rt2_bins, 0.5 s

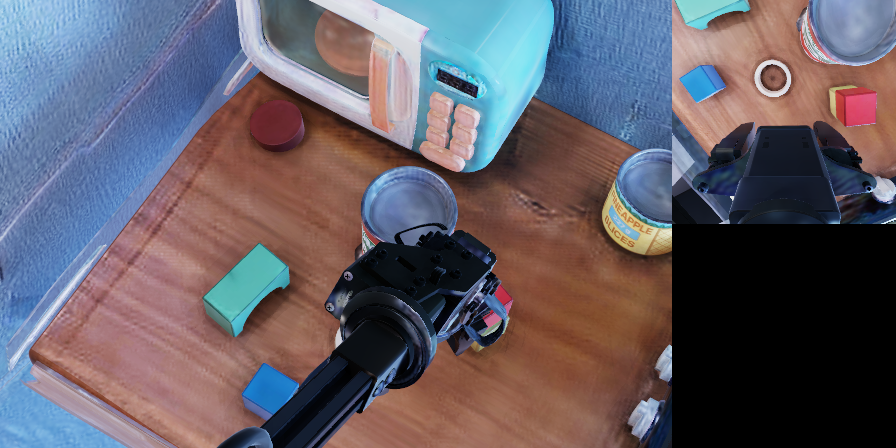R 337 8 76, 3 8 -100, 88 -48 -2, 51. Camera 94 -88 781, 37 24 -89, 55 -84 0

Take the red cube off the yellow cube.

0 158 116 138 127 131 150 0
